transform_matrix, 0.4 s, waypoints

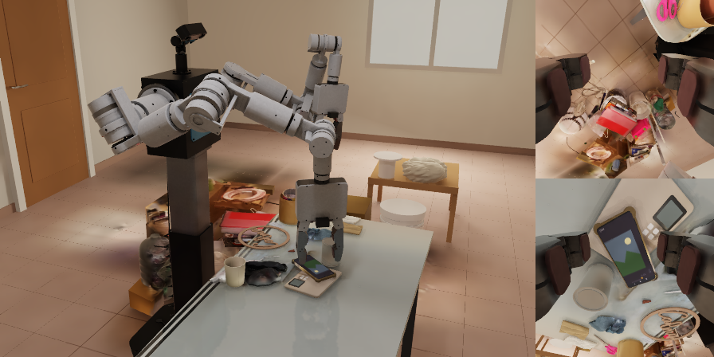R 596 -235 82, -3 13 -99, -92 -39 -2, 101. L 438 444 249, -8 -2 -100, -67 -74 7, 102. Camera 939 -1681 895, -32 88 -34, 94 34 0
right matrix: 0.391 -0.920 -0.030 0.596 -0.911 -0.392 0.132 -0.235 -0.133 -0.024 -0.991 0.082; gripper: 0.101
left matrix: 0.738 -0.671 -0.077 0.438 -0.674 -0.739 -0.023 0.444 -0.042 0.068 -0.997 0.249; gripper: 0.102

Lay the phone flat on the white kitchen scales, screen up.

right matrix: 0.726 -0.687 -0.012 0.601 -0.687 -0.727 0.016 -0.223 -0.020 -0.003 -1.000 0.068
left matrix: 0.739 -0.669 -0.077 0.438 -0.672 -0.740 -0.023 0.444 -0.041 0.068 -0.997 0.249
